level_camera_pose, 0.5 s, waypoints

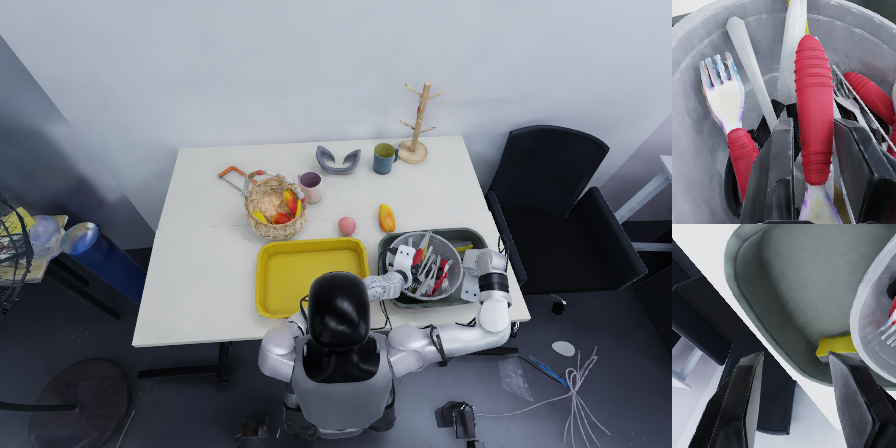R 403 924 452, 39 88 27, -87 26 42, 33. L 241 989 510, 55 51 66, 83 -27 -49, 20. Camera 1071, 0 83 55, 100 0 0
R601731363539588527413526542033 L560747378555551566583473451020

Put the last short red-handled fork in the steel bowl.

L561747377556551566583473450000
